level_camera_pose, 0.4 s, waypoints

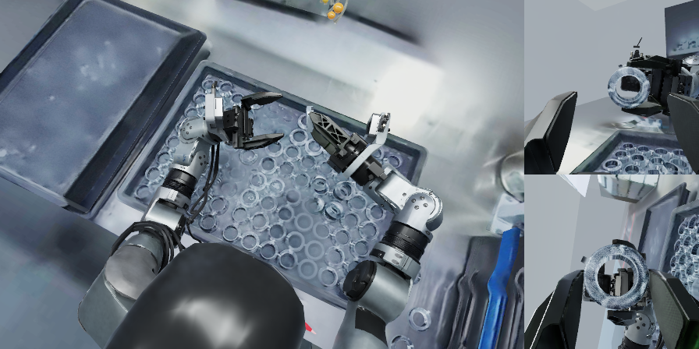R 86 498 266, -70 -5 71, 8 99 15, 43. L 26 504 281, 89 -45 -3, 1 9 -100, 67. Camera 710, 0 94 33, 100 0 0
R521624316430495571508599515043 L507626320589455497501509400067

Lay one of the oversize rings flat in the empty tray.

R517620318429488569501598519025 L508625319588453495499510400066
